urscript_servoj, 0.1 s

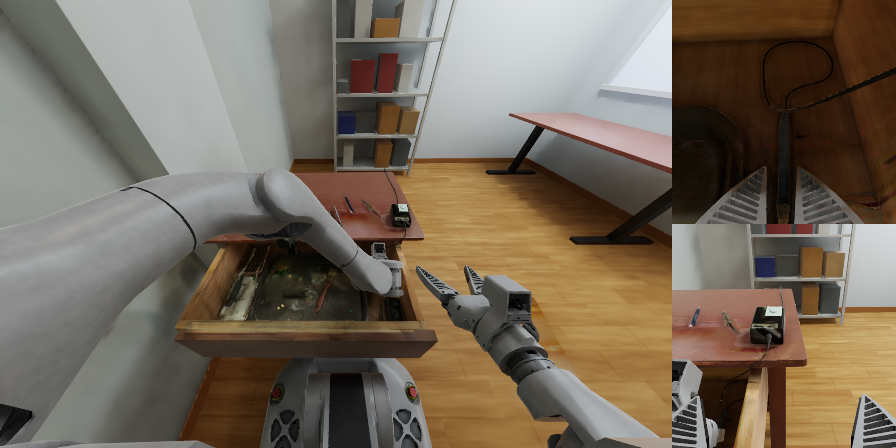R joints -127 3 8 -163 5 -17 5, 346 -261 79, 93 -1 -36, -1 -100 0, 119. L joints -33 -14 140 -85 -154 -33 51, 522 -120 -166, 62 -4 -79, -7 -100 0, 20. Base. Camera 54 24 513, 74 0 -67, 0 -100 -1
servoj([-2.2127, 0.0604, 0.1331, -2.8409, 0.0820, -0.3005, 0.0901]) # right
rq_move(3) # right
servoj([-0.5781, -0.2383, 2.4460, -1.4770, -2.6862, -0.5777, 0.8941]) # left
rq_move(213) # left
set_base([0.000, 0.000, 0.0000])

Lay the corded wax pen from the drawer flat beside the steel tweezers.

servoj([-0.5696, -0.2410, 2.4495, -1.4657, -2.6862, -0.5767, 0.8908]) # left
set_base([0.000, 0.000, 0.0005])
